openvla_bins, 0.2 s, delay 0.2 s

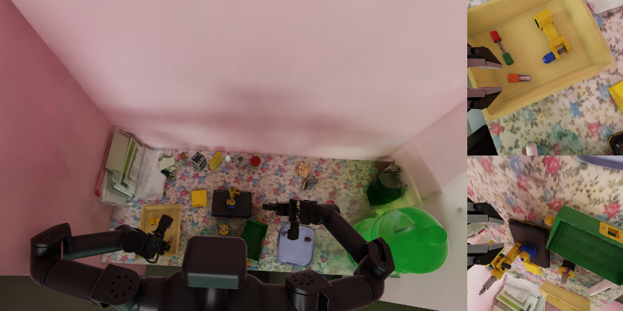R 161 239 1289, -67 2 74, -74 -5 -67, 28. L -321 413 1255, 2 32 95, 91 38 -15, 29. Camera 1399, 1 -40 -92

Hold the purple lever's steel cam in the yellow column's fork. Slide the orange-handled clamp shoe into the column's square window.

140 135 128 107 139 144 68 128 128 128 128 128 128 64
